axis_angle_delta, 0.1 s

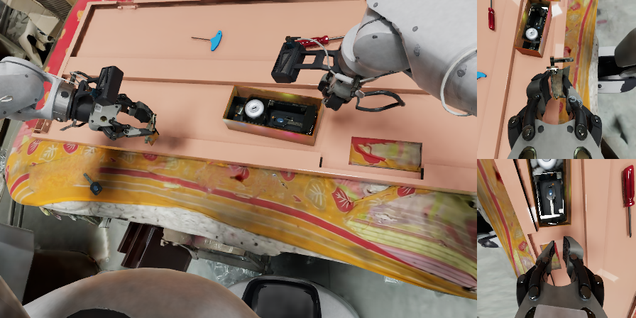R 479 -172 155, 11 36 -92, 96 -27 1, 15. L 412 195 193, 0 -75 -67, -100 1 0, 22. Camera 148 -198 732, 32 31 -90, 11 -95 -29

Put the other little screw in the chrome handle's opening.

right position: -1.0 -6.7 1.6; rotation: 0.93 -0.29 -0.24 11.5; gripper: 1.6
left position: 1.7 -6.7 -1.2; rotation: 0.80 -0.23 -0.56 4.6; gripper: 0.0
